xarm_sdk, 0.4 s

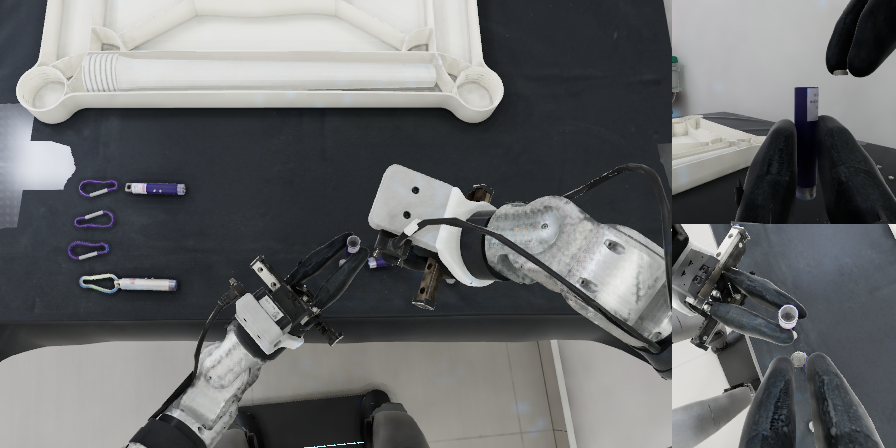R 271 -89 174, 24 52 -82, 91 -42 1, 7. L 277 -49 133, 55 -76 35, -81 -58 1, 12. Camera 149 -8 719, 26 -5 -96, -11 -99 3
right.set_servo_cartesian([270.5, -88.8, 174.3, 179.6, -35.2, 65.5])
right.set_gripper_position(82)
left.set_servo_cartesian([277.1, -48.9, 132.6, 2.3, -69.4, 123.4])
left.set_gripper_position(128)

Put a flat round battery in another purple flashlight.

right.set_servo_cartesian([271.2, -82.3, 175.4, 180.0, -35.0, 65.6])
right.set_gripper_position(45)
left.set_servo_cartesian([277.0, -48.9, 132.6, 2.3, -69.4, 123.4])
left.set_gripper_position(0)
